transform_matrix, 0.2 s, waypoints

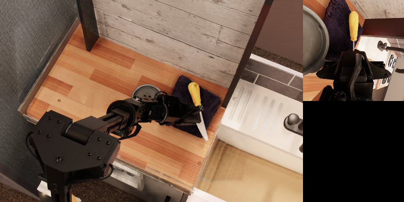R 331 -89 39, 47 -59 -66, 37 -55 75, 2. Camera 22 -147 866, 34 17 -93, 45 -89 0
matrix: 0.805 0.366 0.467 0.331 0.592 -0.549 -0.590 -0.089 0.041 0.751 -0.659 0.039; gripper: 0.002

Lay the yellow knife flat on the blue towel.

matrix: 0.807 0.356 0.471 0.333 0.589 -0.538 -0.603 -0.091 0.039 0.764 -0.644 0.037; gripper: 0.000
